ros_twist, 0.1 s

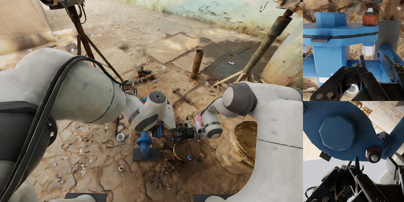R 398 -124 172, -5 100 3, -84 -2 -54, 50. L 383 -19 244, 6 4 -100, -100 -4 -6, 36. Camera 60 -12 919, 64 1 -76, 1 -100 -1

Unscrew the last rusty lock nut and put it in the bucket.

right_twist: {linear: {x: 0.000, y: 0.000, z: 0.000}, angular: {x: 0.04, y: 0.00, z: 0.00}}
right_gripper: {position: 0.050}
left_twist: {linear: {x: 0.000, y: 0.000, z: 0.000}, angular: {x: 0.00, y: 0.00, z: 0.00}}
left_gripper: {position: 0.036}
